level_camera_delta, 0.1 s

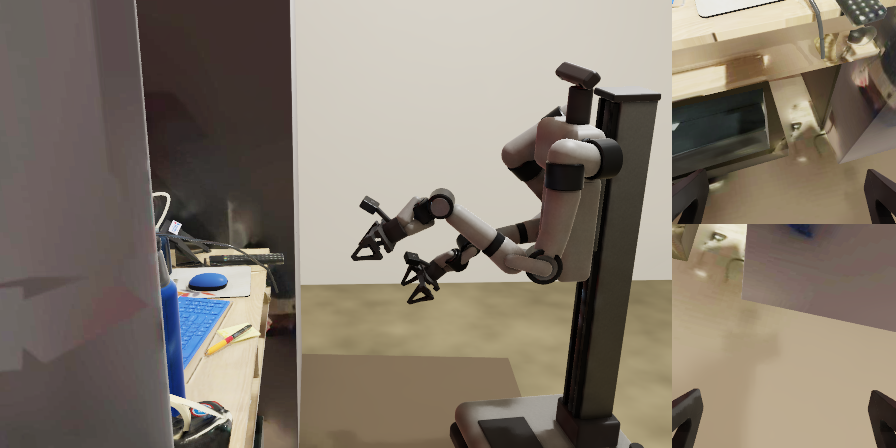R 223 1000 2129, -72 69 6, -14 -23 96, 89. L 60 719 1776, -80 57 19, 24 0 97, 83. Base. Camera 821, 0 34 94, 100 0 0

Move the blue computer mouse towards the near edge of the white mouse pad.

R500500500500500500500 L500500500500500500499 B511500500
